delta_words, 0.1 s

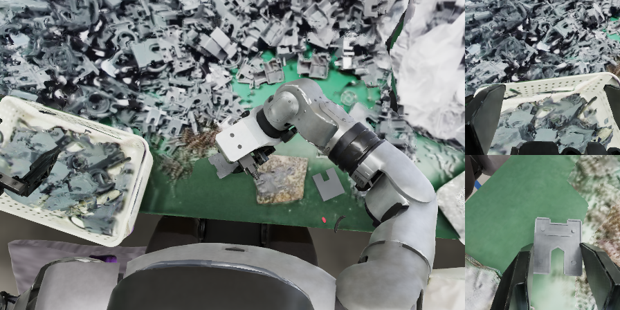R -5 709 109, -54 76 -36, -55 0 83, 38. L -268 541 109, 38 58 73, 89 -1 -45, 81. Camera 723, 0 99 16, 100 0 0

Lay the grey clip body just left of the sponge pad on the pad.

R right 9 up 21 near 4 cw 6 close 5 L right 0
